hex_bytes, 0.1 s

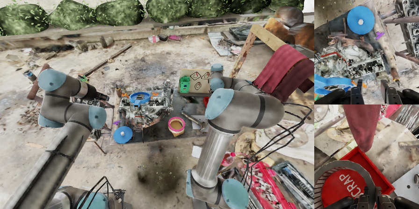R 437 819 682, 21 97 -15, -60 1 -80, 14. L -301 547 499, 19 85 50, -94 0 35, 35. Camera 924, -1 77 63, 100 2 0

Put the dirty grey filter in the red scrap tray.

7F57FB838800800800FFE8008008008008008009B8
